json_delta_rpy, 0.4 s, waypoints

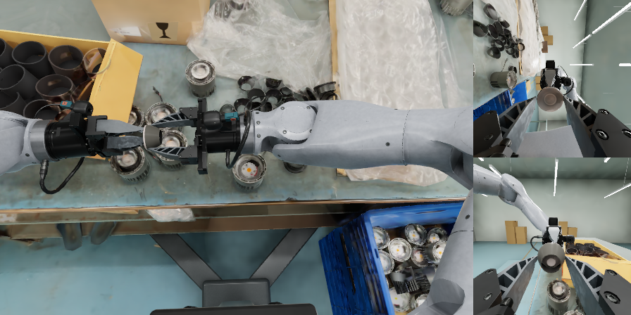R 353 136 234, 0 100 0, 100 0 0, 43. L 352 163 234, 1 -100 0, 0 0 100, 44. Camera 101 -1 777, 36 -1 -93, -4 -100 0

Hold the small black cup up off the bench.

{"right": {"position": {"x": -0.5, "y": 0.0, "z": 0.1}, "grip": 0.73}, "left": {"position": {"x": -1.1, "y": -1.3, "z": -0.1}, "rotation": {"roll": 0.2, "pitch": 0.1, "yaw": -0.3}, "grip": 0.00}}
